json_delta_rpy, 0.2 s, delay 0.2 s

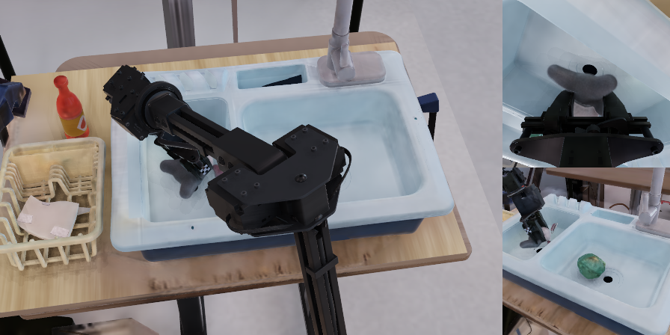R 324 114 42, 3 -38 -92, 85 49 -18, 32. Camera -196 120 722, 59 -9 -80, -16 -99 0

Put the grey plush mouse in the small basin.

{"arm": {"position": {"x": 0.1, "y": -0.1, "z": -5.6}, "grip": 0.00}}
